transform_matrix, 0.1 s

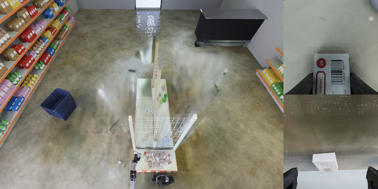R 140 -183 45, 49 -19 -85, 38 92 1, 74. L 513 26 143, 41 -48 -78, -76 -65 0, 36. Camera -90 180 2831, 57 -20 -79, -33 -94 0
right matrix: -0.781 0.383 0.493 0.140 0.332 0.923 -0.192 -0.183 -0.529 0.014 -0.849 0.045; gripper: 0.074
left matrix: 0.501 -0.764 0.407 0.513 -0.596 -0.646 -0.477 0.026 0.627 -0.004 -0.779 0.143; gripper: 0.036

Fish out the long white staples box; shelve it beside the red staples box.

right matrix: -0.787 0.341 0.514 0.147 0.282 0.940 -0.192 -0.191 -0.549 -0.007 -0.836 0.041; gripper: 0.073
left matrix: 0.501 -0.771 0.392 0.509 -0.602 -0.636 -0.483 0.025 0.622 0.006 -0.783 0.138; gripper: 0.000
